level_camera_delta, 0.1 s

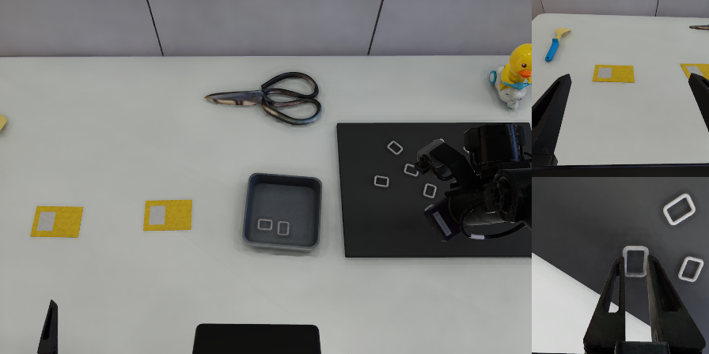R 269 798 313, -20 94 27, 82 1 57, 18. L -342 740 146, 1 3 100, 100 -4 -1, 96. Camera 855, 0 91 42, 100 0 0

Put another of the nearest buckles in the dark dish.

R499502498499500499482
